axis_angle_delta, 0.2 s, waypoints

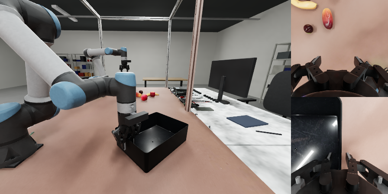R 517 -539 73, 0 0 -100, -74 -67 0, 35. L 334 537 310, 0 2 -100, -66 -75 -1, 85. Camera 585 -968 400, 1 96 -26, 100 -1 1

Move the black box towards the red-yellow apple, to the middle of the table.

right position: 0.1 0.0 -0.3; rotation: -0.05 -1.00 0.00 0.3; gripper: 0.0
left position: 0.0 0.0 0.0
